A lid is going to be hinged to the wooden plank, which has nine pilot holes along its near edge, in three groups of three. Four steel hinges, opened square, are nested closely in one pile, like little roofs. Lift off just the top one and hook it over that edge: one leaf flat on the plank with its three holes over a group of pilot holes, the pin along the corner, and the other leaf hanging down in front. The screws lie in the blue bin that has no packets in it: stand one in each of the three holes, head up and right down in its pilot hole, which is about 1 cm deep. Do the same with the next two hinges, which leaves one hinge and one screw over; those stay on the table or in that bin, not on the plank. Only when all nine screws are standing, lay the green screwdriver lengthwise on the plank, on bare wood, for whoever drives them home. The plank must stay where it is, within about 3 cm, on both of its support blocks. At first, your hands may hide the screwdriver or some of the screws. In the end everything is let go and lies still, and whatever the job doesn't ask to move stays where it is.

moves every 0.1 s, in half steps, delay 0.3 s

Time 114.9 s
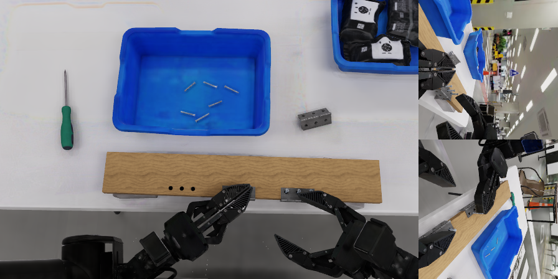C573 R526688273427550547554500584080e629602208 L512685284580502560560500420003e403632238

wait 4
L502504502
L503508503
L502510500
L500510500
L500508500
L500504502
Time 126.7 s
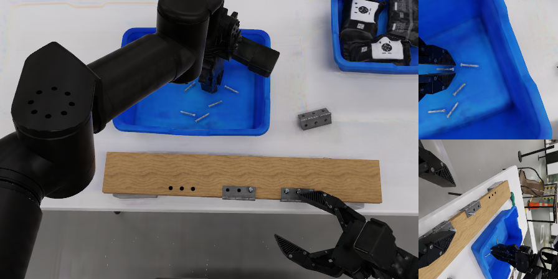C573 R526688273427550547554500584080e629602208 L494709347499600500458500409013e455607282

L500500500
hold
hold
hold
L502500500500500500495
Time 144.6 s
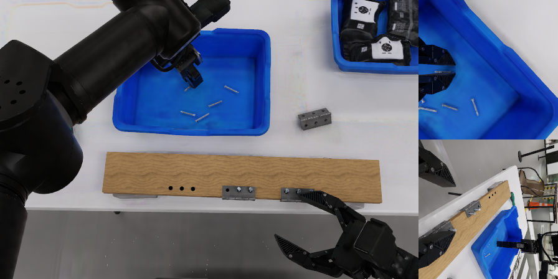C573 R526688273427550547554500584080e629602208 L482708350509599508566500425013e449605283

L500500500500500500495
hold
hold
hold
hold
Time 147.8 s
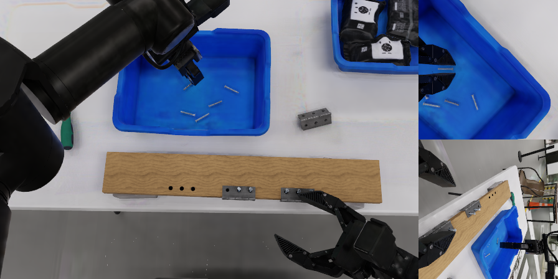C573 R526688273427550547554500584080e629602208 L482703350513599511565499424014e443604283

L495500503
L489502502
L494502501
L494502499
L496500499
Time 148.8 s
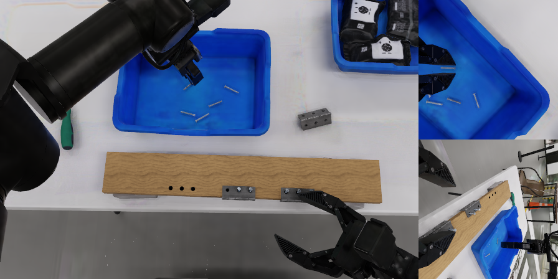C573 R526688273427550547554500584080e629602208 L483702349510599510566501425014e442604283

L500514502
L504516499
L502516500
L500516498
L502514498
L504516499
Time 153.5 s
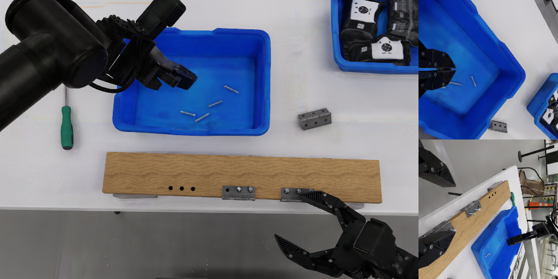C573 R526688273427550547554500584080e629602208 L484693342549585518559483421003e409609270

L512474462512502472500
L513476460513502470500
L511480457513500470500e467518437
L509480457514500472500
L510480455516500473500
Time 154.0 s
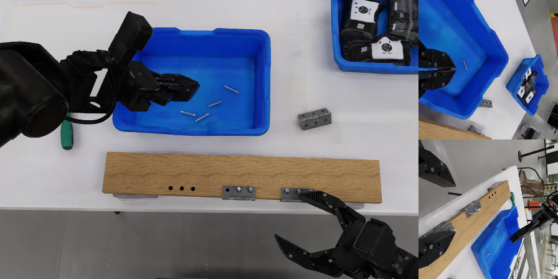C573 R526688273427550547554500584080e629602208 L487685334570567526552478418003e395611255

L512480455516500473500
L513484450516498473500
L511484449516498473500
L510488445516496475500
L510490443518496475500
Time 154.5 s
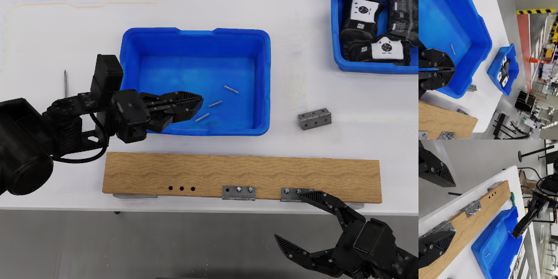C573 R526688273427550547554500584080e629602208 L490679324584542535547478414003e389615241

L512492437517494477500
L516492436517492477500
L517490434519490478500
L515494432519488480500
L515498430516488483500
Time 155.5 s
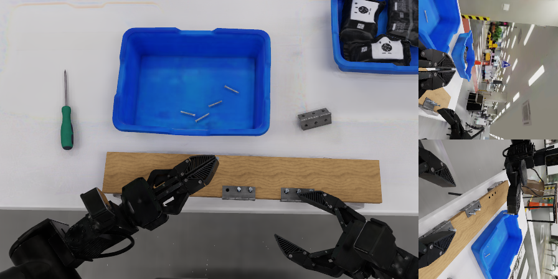C573 R526688273427550547554500584080e629602208 L497672293585492553552491415003e396630218

L504528491508486502500
L509532486506488501500
L503524495504490501500
L502520498502494500500
L502516502502496502500
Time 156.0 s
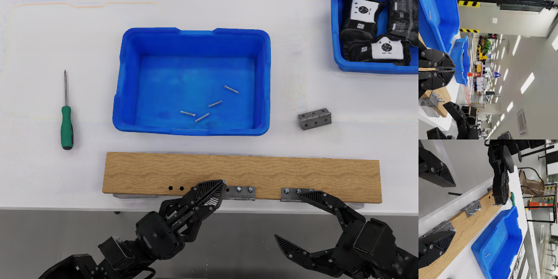C573 R526688273427550547554500584080e629602208 L500678285578486561562496421003e405638210

L501514504502496502500
L501512504
L503512505500496500500
L503508505
L501504504
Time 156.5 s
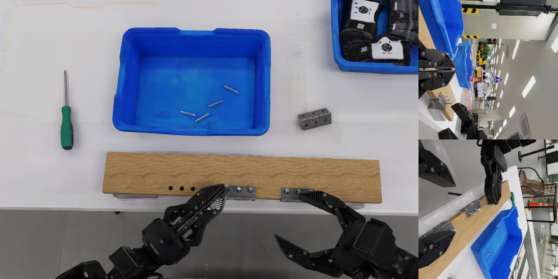C573 R526688273427550547554500584080e629602208 L500683284575486565565499424003e410641208

L499502504
L501500504
L501498504
L502496502
L502496502
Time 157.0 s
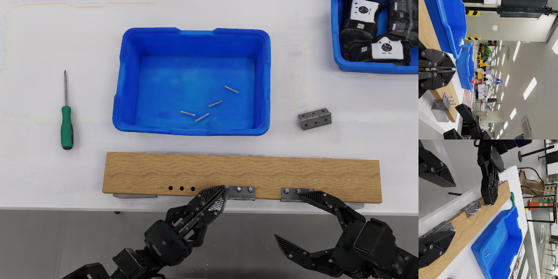C573 R526688273427550547554500584080e629602208 L501686284574487566566499425003e413643208

L502496502
L502496502
L502498502
hold
hold
hold
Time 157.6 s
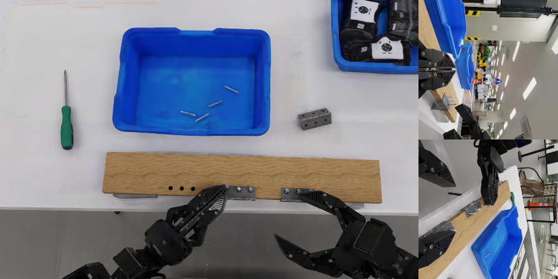C573 R526688273427550547554500584080e629602208 L501686285574486566566499425003e413643209

L500502502
L498504502
L500506500
L500508498
L500508500
L500506500
L500504500
hold
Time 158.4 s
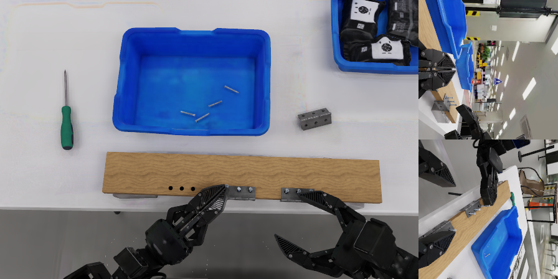C573 R526688273427550547554500584080e629602208 L501687285574486566566499425003e415643209

hold
hold
hold
hold
L500502500
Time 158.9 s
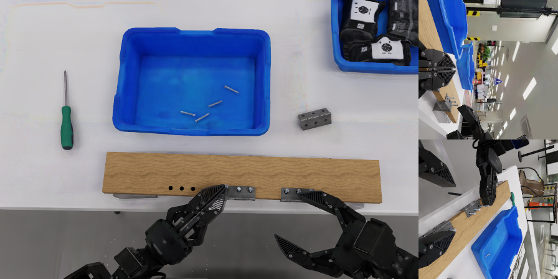C573 R526688273427550547554500584080e629602208 L501687285574486566566499425003e415644209

hold
L500502498
L500502498
L498504498
L498504498
L500504500
hold
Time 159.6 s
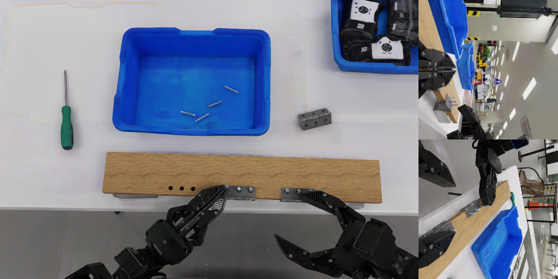C573 R526688273427550547554500584080e629602208 L501688285574486566566499425003e416644209

L500502500
L500504500
hold
hold
L500504500
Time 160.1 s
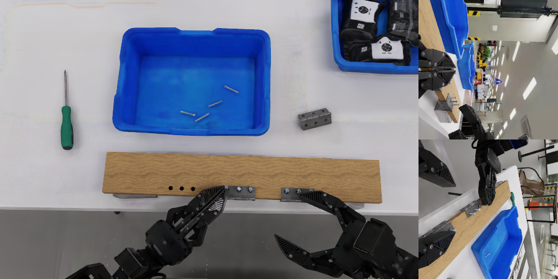C573 R526688273427550547554500584080e629602208 L501688284574486566566499425003e416644209

L500506500
L500506500
L500506500
hold
L500504500
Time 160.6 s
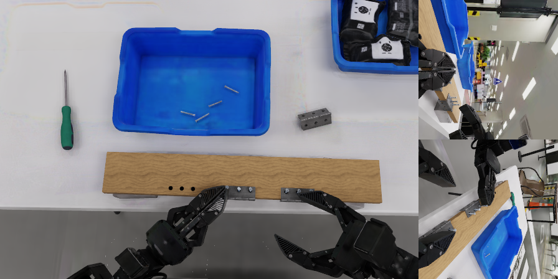C573 R526688273427550547554500584080e629602208 L501689285574486566566499425003e417645210

L500506500
L502508500
L500506500
L500500500
hold
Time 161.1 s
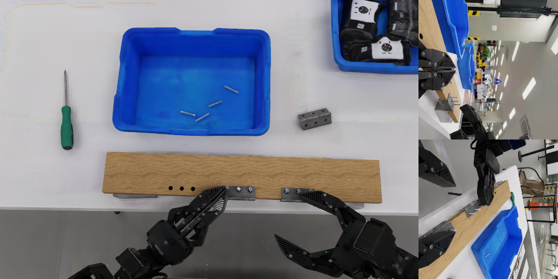C573 R526688273427550547554500584080e629602208 L501690285574486566566499425003e418645210

hold
L500500500502500500514
L500500500502500500512
L500500502500498500509
hold
hold
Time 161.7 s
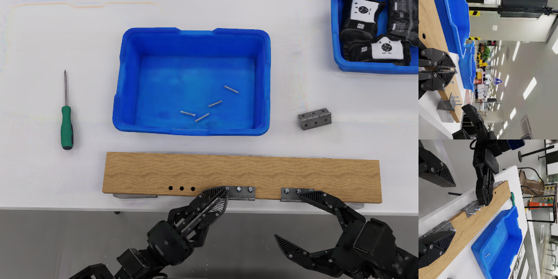C573 R526688273427550547554500584080e629602208 L501690284574486566566499425009e419645210

hold
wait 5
L495482497513508507500
L488462491526514512500
L477456503531516515500
L484460509531516515500
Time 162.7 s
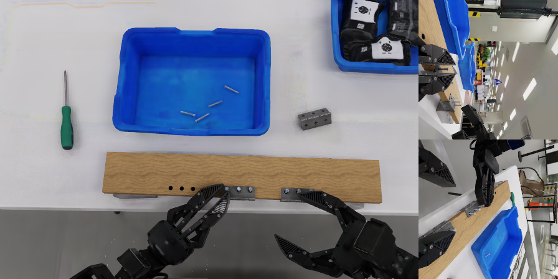C573 R526688273427550547554500584080e629602208 L501690284575486565566501425014e418645210

L485464513531516517500
L487468513531516517500
L488472518533516519500
L489474520531516519500
L489476522531516519500
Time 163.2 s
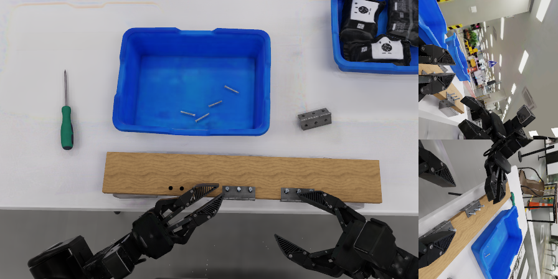C573 R526688273427550547554500584080e629602208 L498682283586483548551530420014e410641216

L493480521531518519500
L493480523531516519500
L492484525531516519500
L494486525531516519500
L494488527533516519500
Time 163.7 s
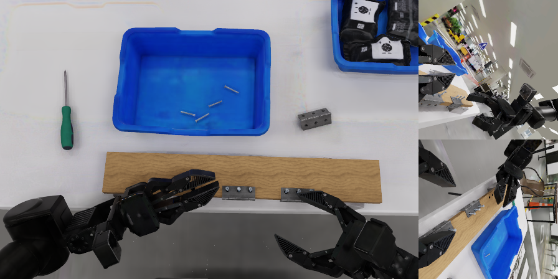C573 R526688273427550547554500584080e629602208 L496677287595488530531559426014e405638224

L494492529533518519500
L497490534531516519500
L500494537531516519500
L501498533531518519500
L500496539529516519500
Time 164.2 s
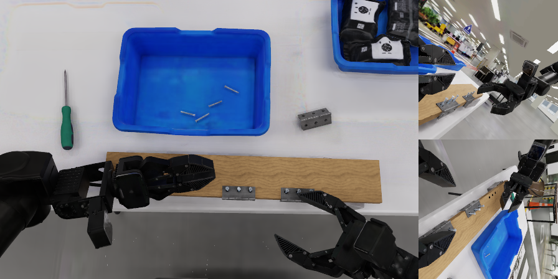C573 R526688273427550547554500584080e629602208 L495676292599500513508581442014e404634234

L500496537529516519500
L502498535531518519500
L504498536531518519500
L502498537529518519500e501464551
L503500533528518521500e499462549
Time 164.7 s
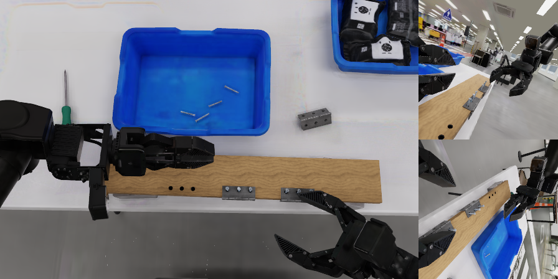C573 R526688273427550547554500584080e629602208 L495678299598517500483593466014e406630246

L499504533528520522500
L499502531528520521500
L501500531526520520500
L502500529526522520500
L502500529526522520500
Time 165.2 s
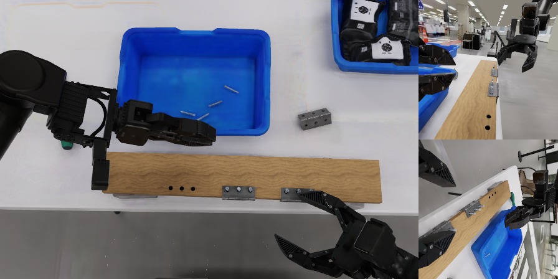C573 R526688273427550547554500584080e629602208 L495680308592537490462592495014e408622258

L500500529524522520500e511456541
L500502527524524522500e513454542
L496506530525524524500
L500502529524524522500
L498504526524524522500
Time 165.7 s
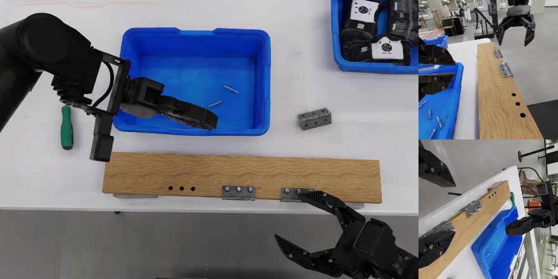C573 R526688273427550547554500584080e629602208 L495682315581556484448582523014e412615268

L498504526524524522500
L499506524523524524500
L499508524522524523500
L497510522522524523500e525464526
L497512522522524523500e527464524
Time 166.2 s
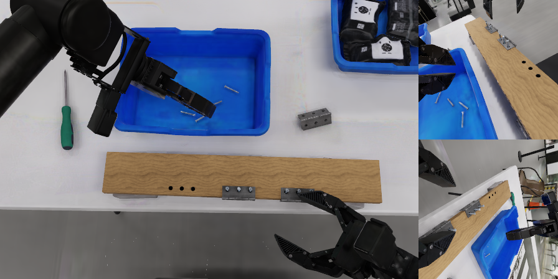C573 R526688273427550547554500584080e629602208 L494684322564575483440562551014e418607276

L495514523521524525500
L495518521519524525500
L496518520519524527500
L496522520519524527500
L496526518519524527500
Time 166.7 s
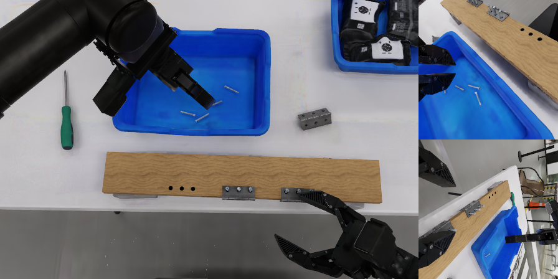C573 R526688273427550547554500584080e629602208 L493689328542590488443537573014e425600282

L495530513515522526500
L497528512512518521500
L496524509510514519500
L494514507506506511500
L497510503505504507500
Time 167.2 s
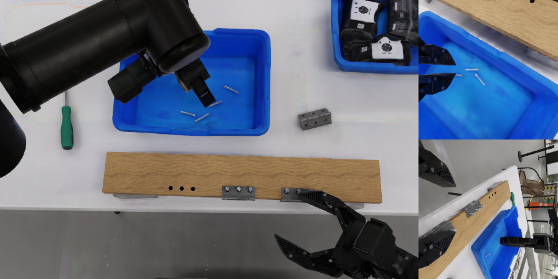C573 R526688273427550547554500584080e629602208 L492695332519598496454513588014e436598285

L492512507505504507500
L498514502503506507500e518494504
L498516502503504507500e520494502
L494512509506504510500
L497512505504504509500
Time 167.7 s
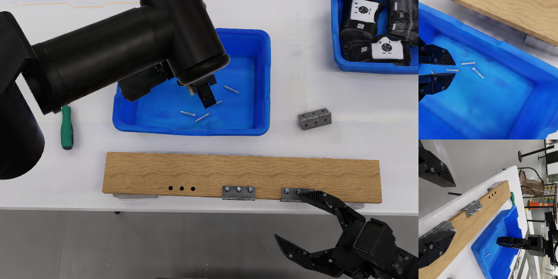C573 R526688273427550547554500584080e629602208 L492700333510599500459505591014e441598285

L498506502
L496502501
L496500501
L496500501
hold
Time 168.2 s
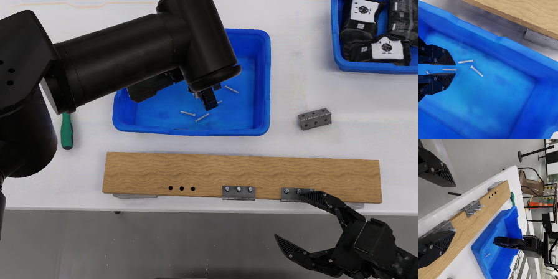C573 R526688273427550547554500584080e629602208 L492702334505600502462500592014e446598286

hold
R503478505494506501500
R508456510490512500500
R520454531486518499500
R530468550480524500500
R535480563482526498500
R534488567485524495500
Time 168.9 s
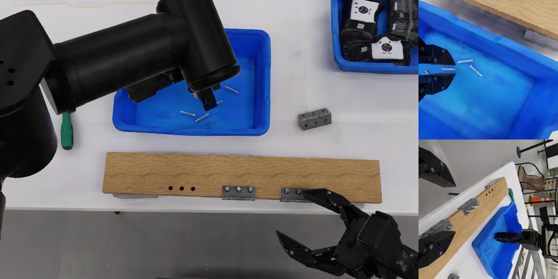C573 R528683274430553549560505580080e630598209 L491703334505600502462500592014e446598286

R532496567483524492500
R527498572483524492500
R525500571483524492500
R529504574486524491500
R527508573484522488500
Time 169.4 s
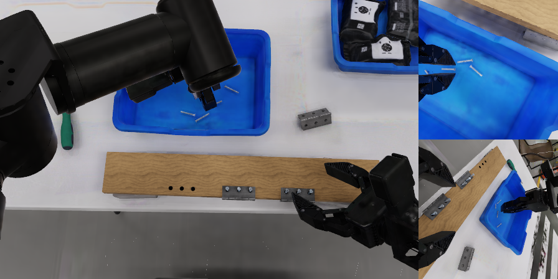C573 R537682288445565552577516562080e631595213 L491703334505600502462500592014e446598286

R525510573483522486500
R524510577483520484500
R523514575483518484500
R521520572483516482500e444560570
R517522563485514482500e442552567
